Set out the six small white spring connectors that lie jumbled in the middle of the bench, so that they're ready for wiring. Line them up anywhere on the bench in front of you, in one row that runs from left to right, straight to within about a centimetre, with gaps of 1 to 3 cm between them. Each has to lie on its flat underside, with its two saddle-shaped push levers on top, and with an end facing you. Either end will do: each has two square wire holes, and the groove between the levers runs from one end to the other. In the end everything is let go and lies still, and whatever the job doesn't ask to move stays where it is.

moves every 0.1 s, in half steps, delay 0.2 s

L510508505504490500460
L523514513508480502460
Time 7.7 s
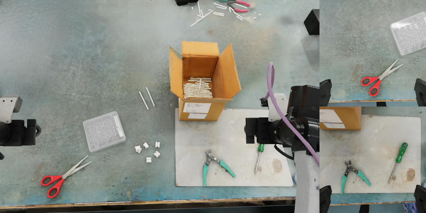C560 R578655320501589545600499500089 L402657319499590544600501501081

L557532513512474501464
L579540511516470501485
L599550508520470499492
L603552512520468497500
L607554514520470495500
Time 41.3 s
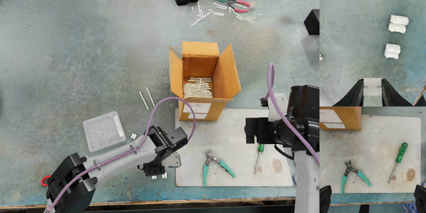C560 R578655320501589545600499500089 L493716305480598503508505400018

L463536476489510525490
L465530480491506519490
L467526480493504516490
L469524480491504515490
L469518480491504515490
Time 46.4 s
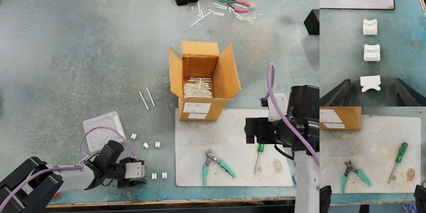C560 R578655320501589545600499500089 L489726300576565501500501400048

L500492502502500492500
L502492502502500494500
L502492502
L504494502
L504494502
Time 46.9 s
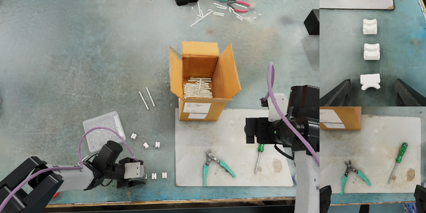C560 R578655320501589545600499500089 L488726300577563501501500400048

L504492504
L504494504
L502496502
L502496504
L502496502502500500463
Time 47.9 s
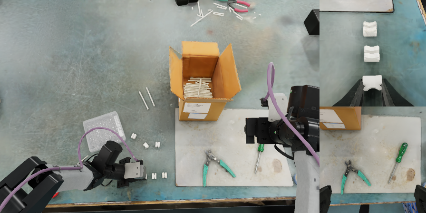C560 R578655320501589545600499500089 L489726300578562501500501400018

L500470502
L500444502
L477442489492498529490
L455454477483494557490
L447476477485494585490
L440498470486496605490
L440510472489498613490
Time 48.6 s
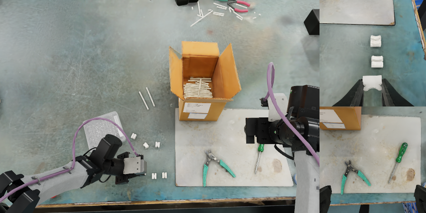C560 R578655320501589545600499500089 L488713302570572503503501400018

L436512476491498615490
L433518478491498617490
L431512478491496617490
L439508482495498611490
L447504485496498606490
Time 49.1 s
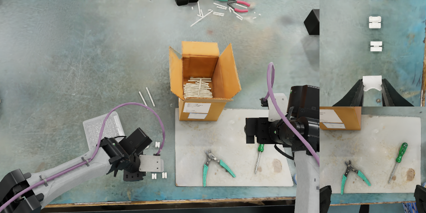C560 R578655320501589545600499500089 L488711302519598501501501400018

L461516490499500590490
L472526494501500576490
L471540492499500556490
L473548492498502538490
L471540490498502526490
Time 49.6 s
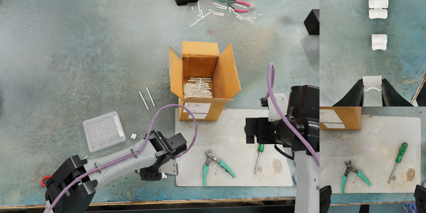C560 R578655320501589545600499500089 L490718303477597501500501400018

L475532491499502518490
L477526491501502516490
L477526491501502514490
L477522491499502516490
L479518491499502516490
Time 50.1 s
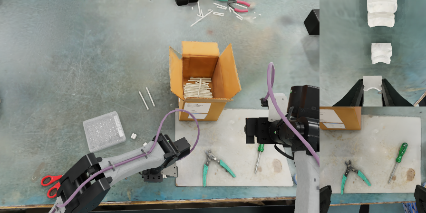C560 R578655320501589545600499500089 L489723302472596500500500400018

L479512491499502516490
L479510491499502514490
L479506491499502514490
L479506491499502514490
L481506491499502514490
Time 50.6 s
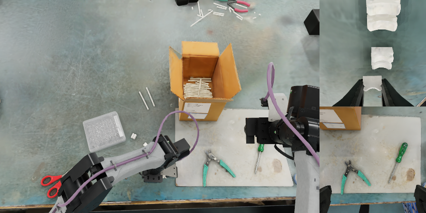C560 R578655320501589545600499500089 L489724303472596500500500400018

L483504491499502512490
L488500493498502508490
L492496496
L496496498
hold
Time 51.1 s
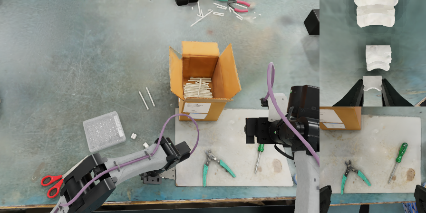C560 R578655320501589545600499500089 L487725301466594501499500400018

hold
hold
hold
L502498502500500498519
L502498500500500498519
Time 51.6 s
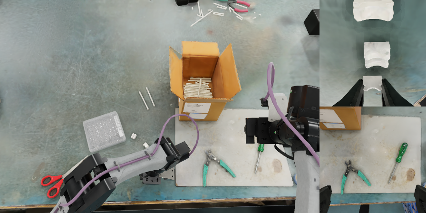C560 R578655320501589545600499500089 L487725301465594500499500400020

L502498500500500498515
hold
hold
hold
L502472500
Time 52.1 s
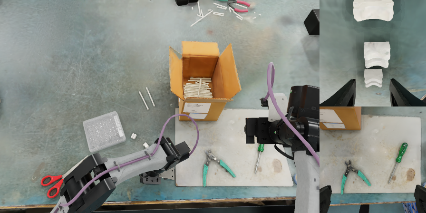C560 R578655320501589545600499500089 L486725301465594500499500400036

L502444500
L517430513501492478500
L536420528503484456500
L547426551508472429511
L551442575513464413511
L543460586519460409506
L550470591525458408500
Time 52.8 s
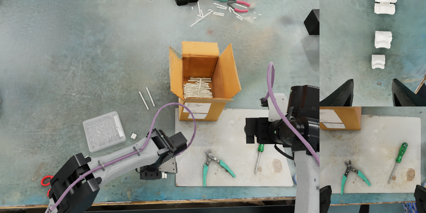C560 R578655320501589545600499500089 L489714306487599499510501401047

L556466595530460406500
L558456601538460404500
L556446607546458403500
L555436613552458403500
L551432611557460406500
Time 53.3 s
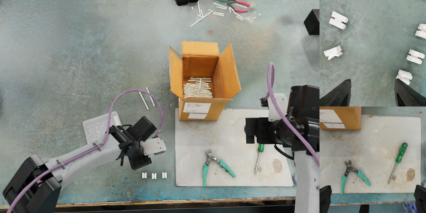C560 R578655320501589545600499500089 L488715317529595514538502408047

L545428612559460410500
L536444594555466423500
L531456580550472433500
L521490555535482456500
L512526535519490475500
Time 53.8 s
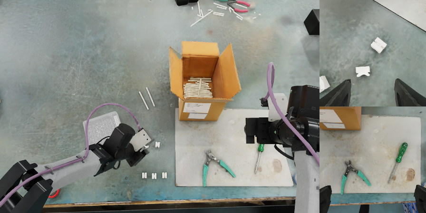C560 R578655320501589545600499500089 L488717328555572542560502420047

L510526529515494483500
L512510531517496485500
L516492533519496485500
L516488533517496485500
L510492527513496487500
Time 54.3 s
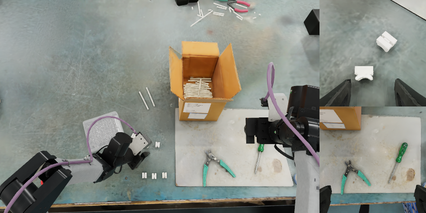C560 R578655320501589545600499500089 L489726329557568546562501422047

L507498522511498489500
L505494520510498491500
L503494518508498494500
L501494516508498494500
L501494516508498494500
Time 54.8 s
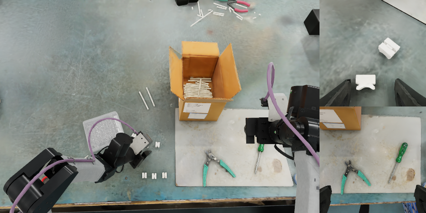C560 R578655320501589545600499500089 L490726330559565548563501422047

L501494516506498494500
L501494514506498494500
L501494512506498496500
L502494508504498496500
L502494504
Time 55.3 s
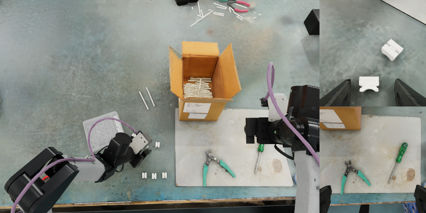C560 R578655320501589545600499500089 L489726331559564549563501423047

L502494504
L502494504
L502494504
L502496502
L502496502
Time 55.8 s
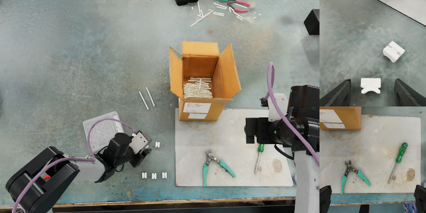C560 R578655320501589545600499500089 L490726332560563550564501423047

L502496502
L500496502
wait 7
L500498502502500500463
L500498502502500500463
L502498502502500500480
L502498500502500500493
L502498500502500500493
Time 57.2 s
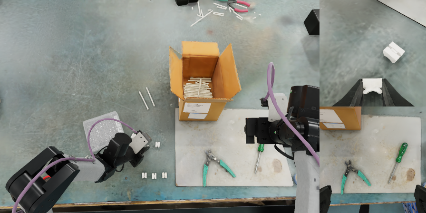C560 R578655320501589545600499500089 L490726332560563550564501423018

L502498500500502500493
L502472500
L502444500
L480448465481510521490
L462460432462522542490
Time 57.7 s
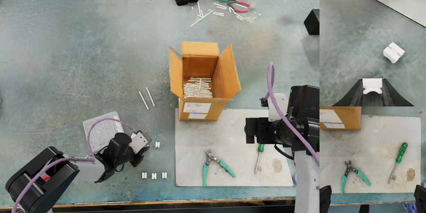C560 R578655320501589545600499500089 L489725331559563550564501423018

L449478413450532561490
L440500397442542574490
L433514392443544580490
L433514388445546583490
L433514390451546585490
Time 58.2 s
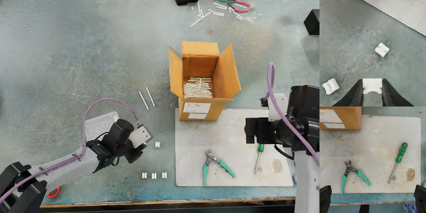C560 R578655320501589545600499500089 L486712326547583532552504414018

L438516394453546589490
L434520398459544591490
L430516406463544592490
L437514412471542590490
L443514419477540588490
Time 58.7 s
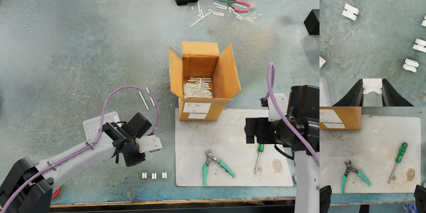C560 R578655320501589545600499500089 L483711314511599507526504403018

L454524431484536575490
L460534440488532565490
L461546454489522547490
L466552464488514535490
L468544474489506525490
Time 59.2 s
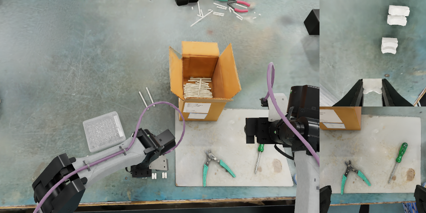C560 R578655320501589545600499500089 L481719304475597504502504400018

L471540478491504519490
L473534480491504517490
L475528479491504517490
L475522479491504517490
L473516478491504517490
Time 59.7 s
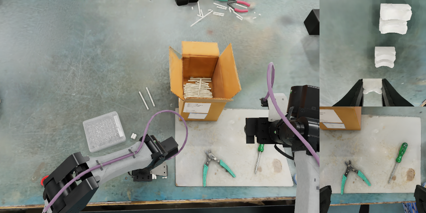C560 R578655320501589545600499500089 L481724304473596504501504400018

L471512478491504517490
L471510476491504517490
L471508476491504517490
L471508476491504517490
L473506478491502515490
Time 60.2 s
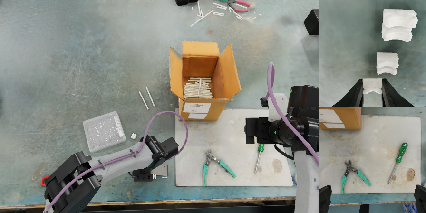C560 R578655320501589545600499500089 L481725304472596504501504400018

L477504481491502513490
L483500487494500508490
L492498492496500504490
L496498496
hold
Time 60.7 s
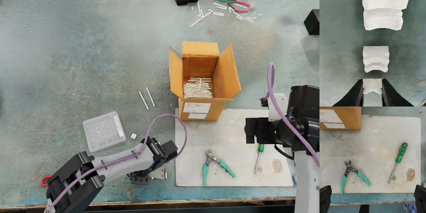C560 R578655320501589545600499500089 L477726301466594500500500400018

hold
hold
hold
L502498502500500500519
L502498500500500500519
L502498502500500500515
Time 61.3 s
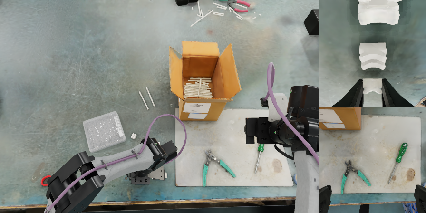C560 R578655320501589545600499500089 L477726301466594500500500400021

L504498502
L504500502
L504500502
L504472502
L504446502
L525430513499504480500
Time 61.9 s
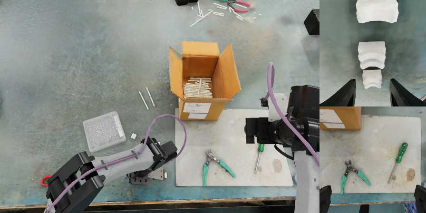C560 R578655320501589545600499500089 L477726301465594500500500400036

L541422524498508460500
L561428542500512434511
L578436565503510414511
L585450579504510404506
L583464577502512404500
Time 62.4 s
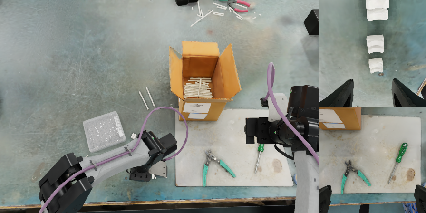C560 R578655320501589545600499500089 L483715305485599499495499400047

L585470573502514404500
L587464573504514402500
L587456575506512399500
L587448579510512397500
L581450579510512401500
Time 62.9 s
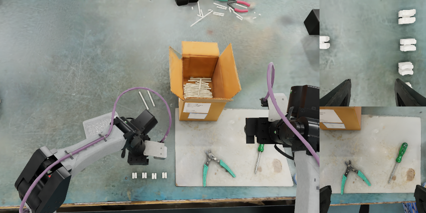C560 R578655320501589545600499500089 L492715318537593494493496400047

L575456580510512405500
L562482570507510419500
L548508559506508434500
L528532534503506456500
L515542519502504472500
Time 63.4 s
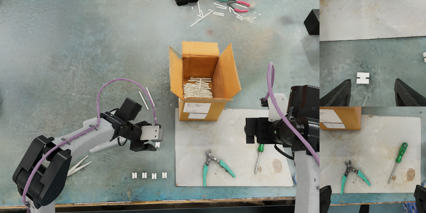C560 R578655320501589545600499500089 L500715330570571493491499400047

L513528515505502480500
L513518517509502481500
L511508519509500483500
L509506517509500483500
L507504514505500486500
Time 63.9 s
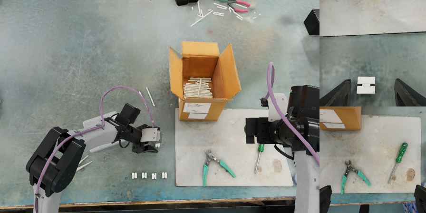C560 R578655320501589545600499500089 L501725330574566492490499401047

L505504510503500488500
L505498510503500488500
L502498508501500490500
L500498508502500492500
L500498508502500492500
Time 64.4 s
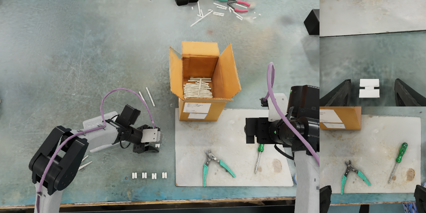C560 R578655320501589545600499500089 L502726331576565492490500401047

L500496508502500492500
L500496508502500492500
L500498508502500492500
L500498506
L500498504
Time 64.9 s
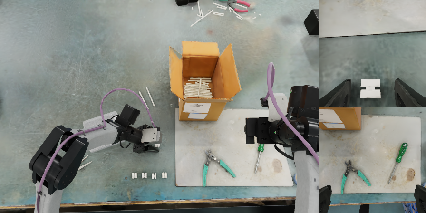C560 R578655320501589545600499500089 L502726331577563492489500401047

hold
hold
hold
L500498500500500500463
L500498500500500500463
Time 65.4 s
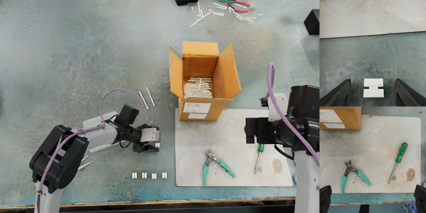C560 R578655320501589545600499500089 L502726332578562492489501401047

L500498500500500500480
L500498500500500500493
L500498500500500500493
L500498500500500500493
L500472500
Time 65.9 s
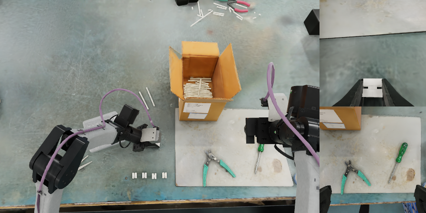C560 R578655320501589545600499500089 L502726332578562492489501401018

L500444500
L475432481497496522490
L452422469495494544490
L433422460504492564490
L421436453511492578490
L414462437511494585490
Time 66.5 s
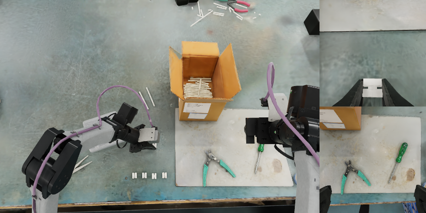C560 R578655320501589545600499500089 L495718328566575493494496400018

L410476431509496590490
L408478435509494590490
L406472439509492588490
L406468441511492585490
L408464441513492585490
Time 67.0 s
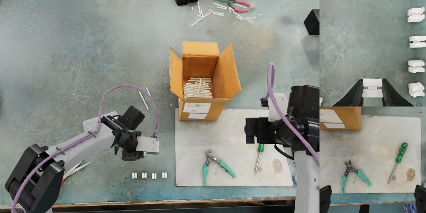C560 R578655320501589545600499500089 L484717316527596495496496400018

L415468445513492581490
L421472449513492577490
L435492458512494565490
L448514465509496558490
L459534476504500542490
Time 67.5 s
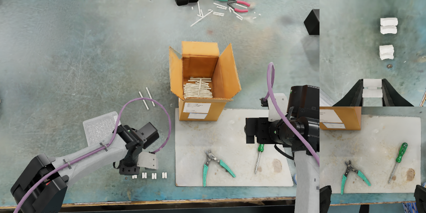C560 R578655320501589545600499500089 L473715304485599499500499400018

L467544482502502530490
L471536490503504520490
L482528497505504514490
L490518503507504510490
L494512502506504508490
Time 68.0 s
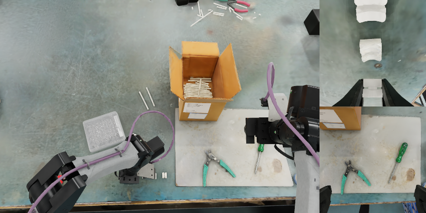C560 R578655320501589545600499500089 L468724300470595497501497400018

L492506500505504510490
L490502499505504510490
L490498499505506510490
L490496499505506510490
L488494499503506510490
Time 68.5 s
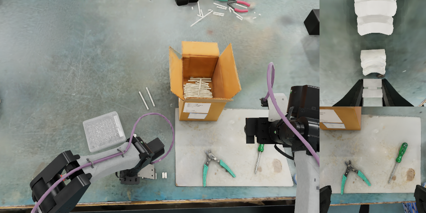C560 R578655320501589545600499500089 L469727301471596498501499400018

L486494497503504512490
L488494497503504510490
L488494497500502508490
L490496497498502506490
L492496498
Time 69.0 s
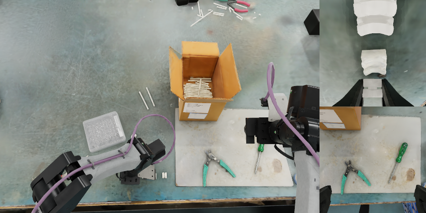C560 R578655320501589545600499500089 L469726301468595501499501400018

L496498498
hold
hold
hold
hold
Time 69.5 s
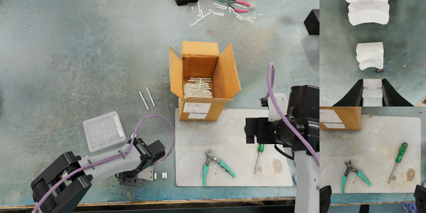C560 R578655320501589545600499500089 L467726301466594500499500400018

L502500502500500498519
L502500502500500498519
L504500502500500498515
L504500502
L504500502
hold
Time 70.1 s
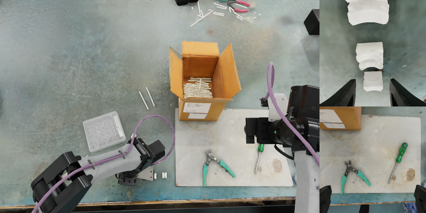C560 R578655320501589545600499500089 L467726300466594500499500400036

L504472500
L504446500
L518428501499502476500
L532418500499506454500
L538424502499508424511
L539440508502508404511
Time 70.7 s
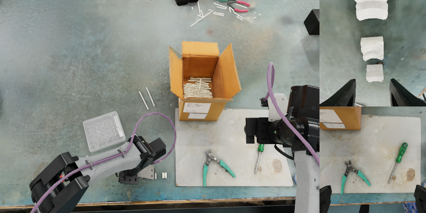C560 R578655320501589545600499500089 L470720301472596500498499400036

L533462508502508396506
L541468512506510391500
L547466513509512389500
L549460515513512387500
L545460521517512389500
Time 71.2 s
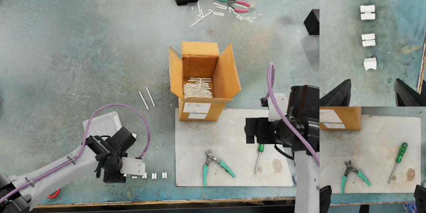C560 R578655320501589545600499500089 L469713299531595497499497400047

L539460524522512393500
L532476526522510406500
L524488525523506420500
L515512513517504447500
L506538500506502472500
